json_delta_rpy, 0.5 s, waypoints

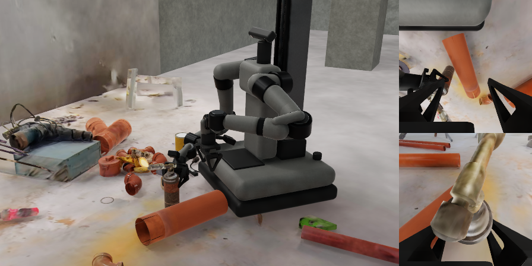R 423 61 153, 53 71 -46, 80 -60 0, 66. L 305 173 273, 0 -2 -100, 1 100 -2, 89. Camera 891 1625 974, -33 -88 -34, -94 35 0

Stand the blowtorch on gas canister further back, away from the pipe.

{"right": {"position": {"x": 1.2, "y": 1.5, "z": 6.2}, "rotation": {"roll": 0.8, "pitch": -0.5, "yaw": -0.2}, "grip": 0.27}}
